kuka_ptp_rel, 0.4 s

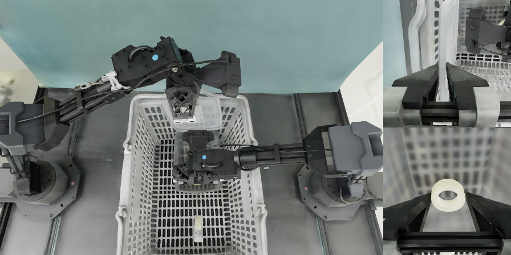R joints -3 24 2 0 64 86, 18 -25 51, 0 -1 -100, 3 -100 1, 41. L joints 16 24 -49 7 103 17, 158 7 320, 17 -15 -97, -99 -3 -16, 4. Camera -142 8 840, 40 -2 -92, 0 -100 2

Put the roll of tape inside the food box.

R: PTP_REL {A1 0.00, A2 0.93, A3 0.75, A4 0.00, A5 -1.68, A6 -0.01}
R: GRIP(34.0)
L: GRIP(0.0)
